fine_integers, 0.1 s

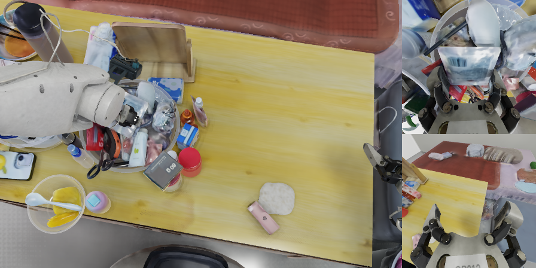R 456 -342 237, 92 26 -29, 28 -96 1, 126. L 465 254 94, 26 5 -96, -22 -97 -11, 99. Camera 172 2 890, 33 6 -94, 17 -98 0
45623,-34221,23675,-23763,-3461,-17735,12620,46497,25388,9377,-30176,3602,-3953,9897

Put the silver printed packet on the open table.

45623,-34221,23676,-23763,-3461,-17735,12620,46452,25524,10421,-30170,3624,-3962,7964
